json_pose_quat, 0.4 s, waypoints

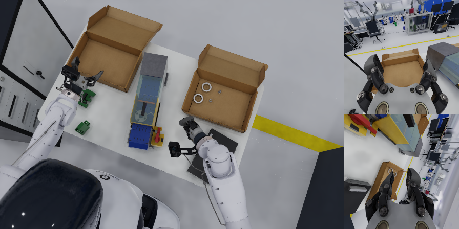R 430 -152 222, 47 68 -57, 45 37 81, 32. L 526 313 234, 99 -11 7, -10 -98 -15, 109. Camera 174 -186 1321, 24 9 -97, 36 -93 1
{"right": {"position": [0.430, -0.152, 0.222], "rotation": [0.102, 0.330, 0.822, 0.452], "gripper": 0.032}, "left": {"position": [0.526, 0.313, 0.234], "rotation": [0.014, -0.676, 0.090, -0.731], "gripper": 0.109}}

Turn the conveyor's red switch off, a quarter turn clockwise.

{"right": {"position": [0.403, -0.109, 0.202], "rotation": [0.093, 0.178, 0.920, 0.335], "gripper": 0.026}}
